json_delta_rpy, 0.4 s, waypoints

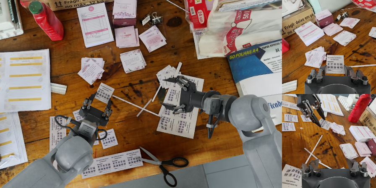R 420 -109 83, 47 61 -64, 88 -29 37, 75. L 451 88 54, 68 -32 -66, -57 -80 -20, 48. Camera 168 20 1200, 23 -5 -97, -21 -98 0

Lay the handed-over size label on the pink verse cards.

{"right": {"position": {"x": 7.3, "y": 25.9, "z": -2.2}, "rotation": {"roll": -0.2, "pitch": -0.5, "yaw": 2.5}, "grip": 0.78}, "left": {"position": {"x": -2.8, "y": -33.0, "z": 16.4}, "rotation": {"roll": 5.3, "pitch": -3.1, "yaw": -24.2}, "grip": 0.46}}
